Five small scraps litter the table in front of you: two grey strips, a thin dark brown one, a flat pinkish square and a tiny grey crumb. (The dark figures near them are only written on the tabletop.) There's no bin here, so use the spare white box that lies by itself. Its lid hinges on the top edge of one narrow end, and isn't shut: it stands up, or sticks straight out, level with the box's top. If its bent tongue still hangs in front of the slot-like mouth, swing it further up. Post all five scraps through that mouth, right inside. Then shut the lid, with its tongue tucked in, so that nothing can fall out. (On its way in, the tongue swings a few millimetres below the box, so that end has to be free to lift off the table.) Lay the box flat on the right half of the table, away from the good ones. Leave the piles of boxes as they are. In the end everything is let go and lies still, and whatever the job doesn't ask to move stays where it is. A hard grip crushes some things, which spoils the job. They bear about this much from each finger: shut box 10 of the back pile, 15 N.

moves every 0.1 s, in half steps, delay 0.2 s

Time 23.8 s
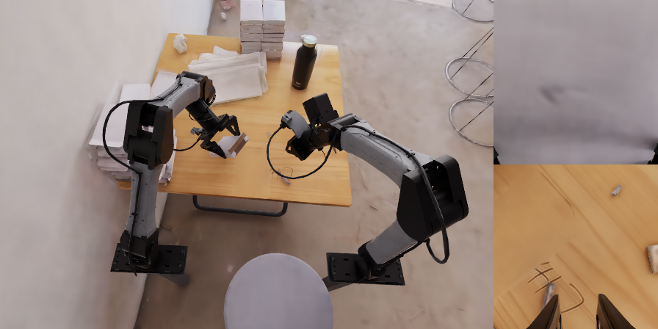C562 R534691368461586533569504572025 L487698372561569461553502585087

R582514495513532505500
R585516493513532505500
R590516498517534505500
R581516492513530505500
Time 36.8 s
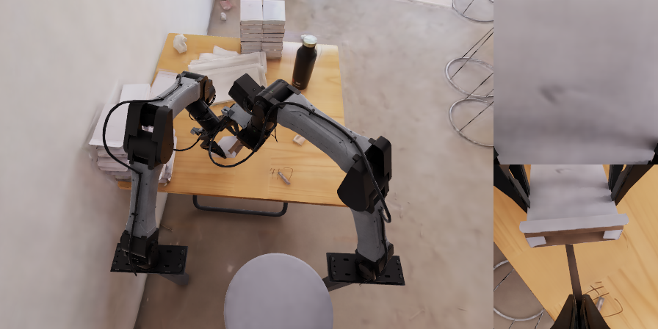C562 R500678362481597517558497581006 L487698372561569461553502585087

R491524502
R494524501
R494524501
R494524501
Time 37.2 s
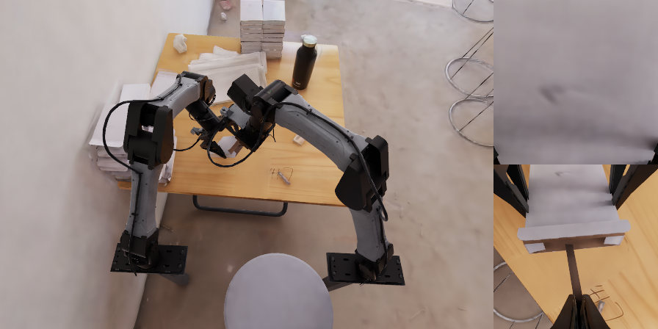C562 R500678363481597517558497581006 L487698372561569461553502585087

R496524501
R496520499
R498512498
R498506498
hold
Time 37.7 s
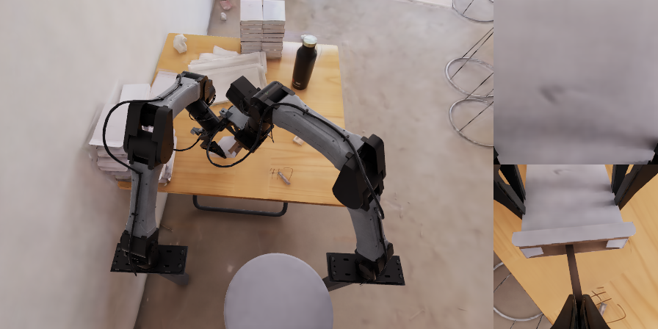C562 R499681363482597516559497581006 L487698372561569461553502585087

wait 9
R493510503
R486518508
R482524511
R479518514
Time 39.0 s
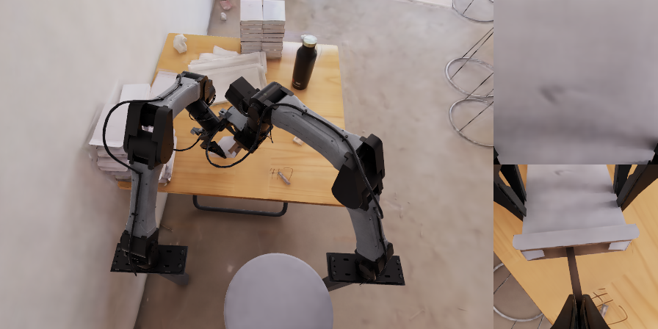C562 R498682363482597516559498581006 L487698372561569461553502585087

R479510514
R479512516
R483508513
R488502508
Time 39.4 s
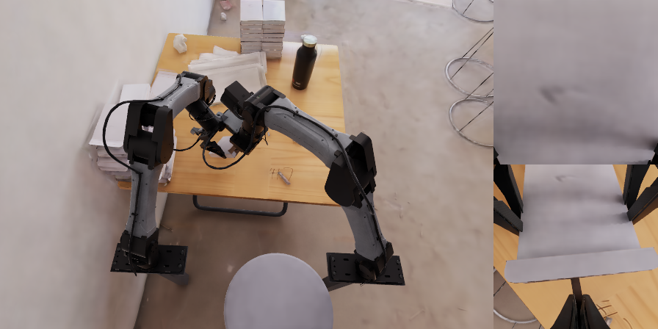C562 R495687365483597515559498581006 L487699372560569461553502585087

R495496505
R497494506
R497494506502500500514
R497492506502500500514
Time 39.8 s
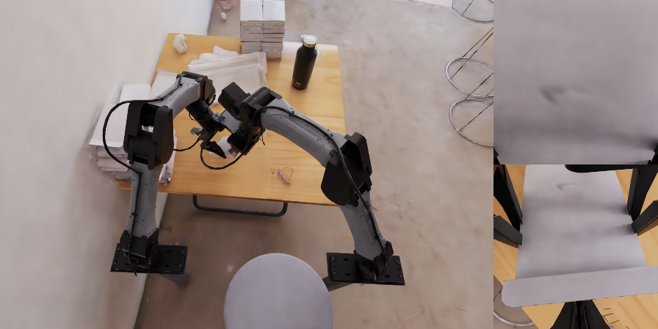C562 R494688366483597515559498581006 L487699372560569461553502585087

R497492504504500501510
R500490502
R511482496
R520476491
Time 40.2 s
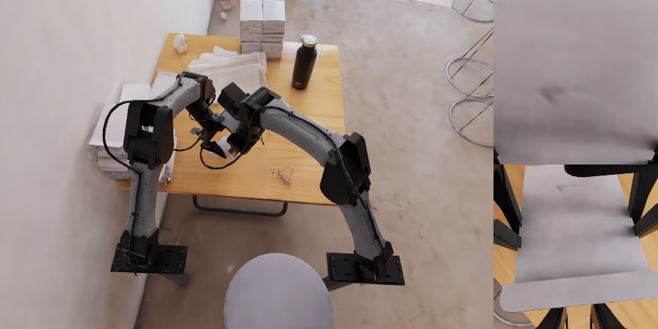C562 R494689366483597515559498581018 L487698372561569461553502585087

R545470476506502503500
R568460464509504508500
R574448463510504510500
R579464468517510517500
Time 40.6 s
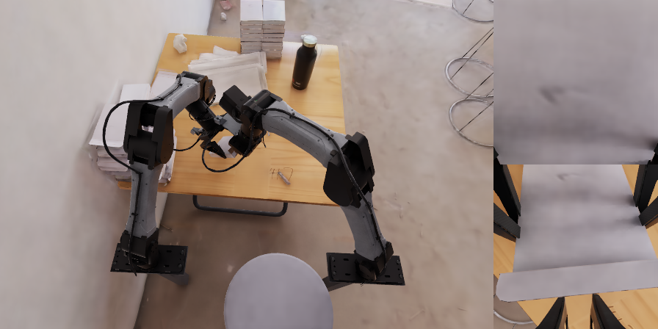C562 R496690363483597515558498581018 L487698372561569461553502585087

R583494470522514522500
R580510474516516515500
R582518472514518515506
R580522474518520522506
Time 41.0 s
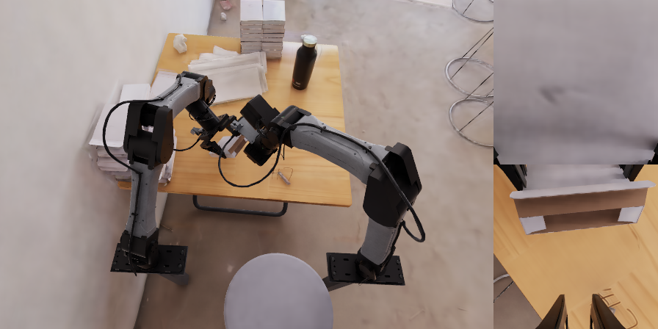C562 R505686357472593525561497579018 L487698372561569461553502585087

R578520474515518517500
R580518472517518517500
R580524472520520522500
R578526474516518515500
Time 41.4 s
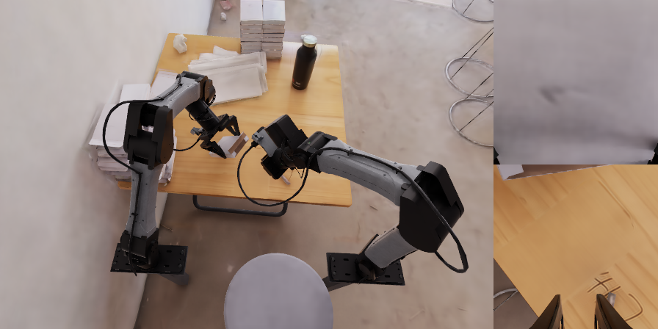C562 R514690353463585536566497575023 L487698372561569461553502585087

R580528472515520517506
R582530474521522520506
R578530474516520515500
R575538477515522517500
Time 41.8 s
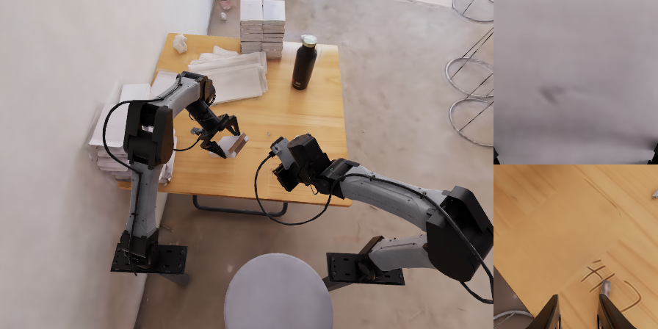C562 R523693349455575548571498570027 L487698372561569461553502585087

R570540482518522522500
R564542481514520515500
R544546494505514505500
R527544509502512500500
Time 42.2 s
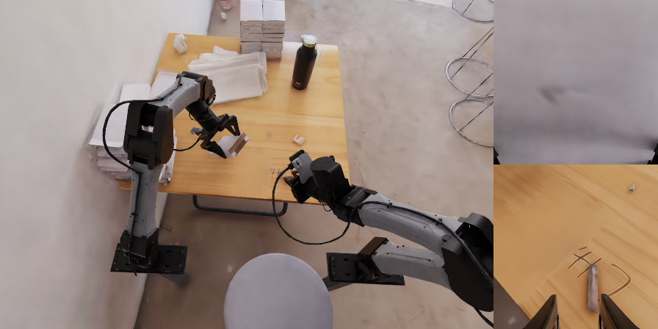C562 R531696346450563559576500565029 L487698372561569461553502585087

R522550512498510498500
R524554504495508495500
R524546502497508495500
R522538502496506497500
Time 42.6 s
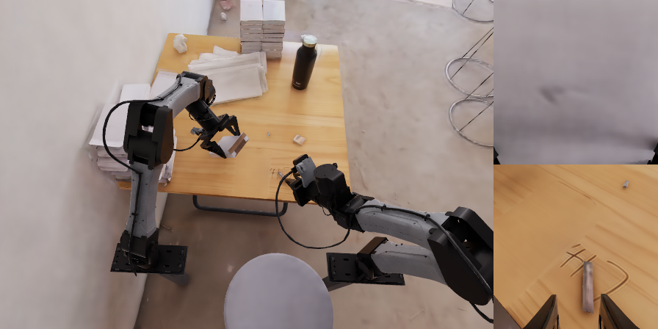C562 R532702347449558563578501562029 L487698372561569461553502585086

R522536500496506497500
R522534500497506495500
R521534498497506495500
R521532498496506497500
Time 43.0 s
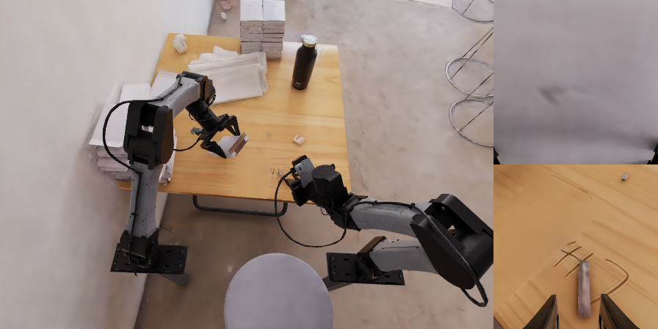C562 R532705348450558564579501561029 L487698372561569461553502585086

R523526494496506497500
R524522492496506497500
R523516494498504498500
R521516494
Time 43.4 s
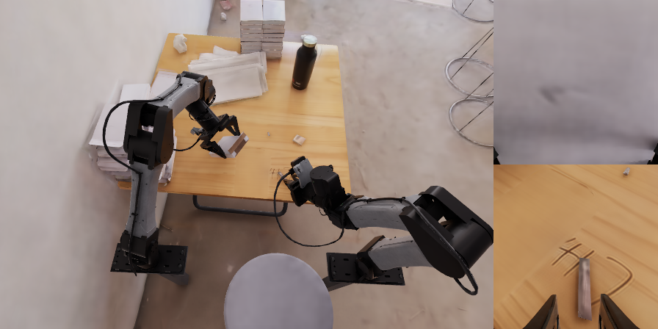C562 R532708349450558564579501561029 L487698372561569461553502585086

R524516492497504495500
R522516492497506495500
R517510495
R511504498
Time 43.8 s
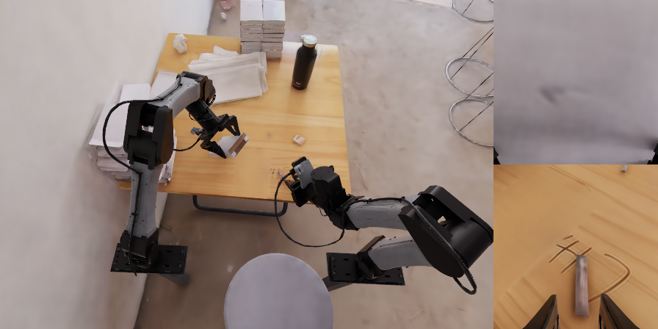C562 R533709348451559564580501560029 L487698372561569461553502585086

R508498501
R504496503
R502494502
hold
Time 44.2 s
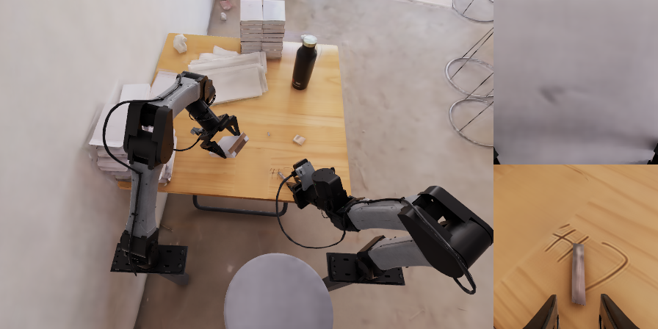C562 R535710348452560564580501560029 L487698372561569461553502585086

hold
hold
hold
R493526503
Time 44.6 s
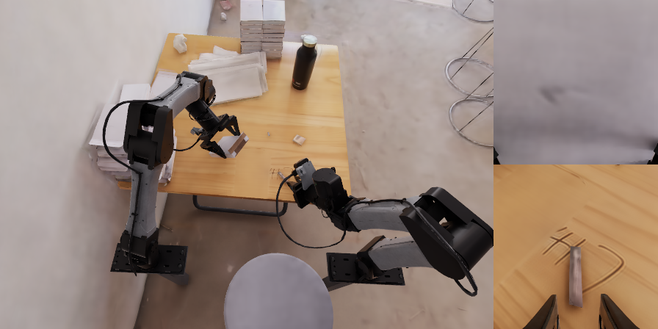C562 R535709348452559565581500559029 L487698372561569461553502585086

R488552508
R490566508
R495566503491500494500
R495536503
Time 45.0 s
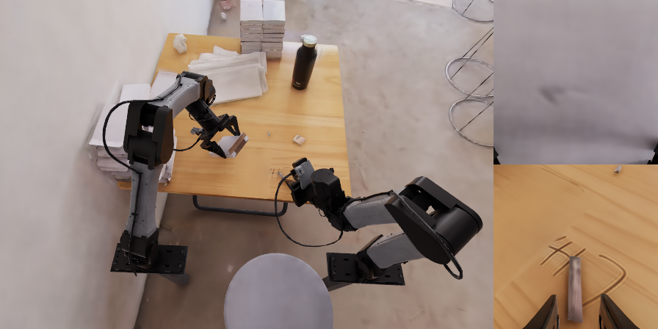C562 R533712350452557567581500559029 L487698372561569461553502585086

R495522503
R496516501
R496516501
R498516500
